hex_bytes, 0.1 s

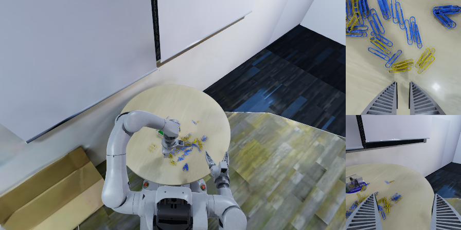R 276 1152 495, 3 34 94, 100 1 -4, 119. L -50 1288 537, -14 99 -1, 2 0 -100, 25. Camera 1317, 0 83 56, 100 0 0

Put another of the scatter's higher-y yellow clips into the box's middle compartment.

80080080080080080001E8107F67F081A8528E2C73
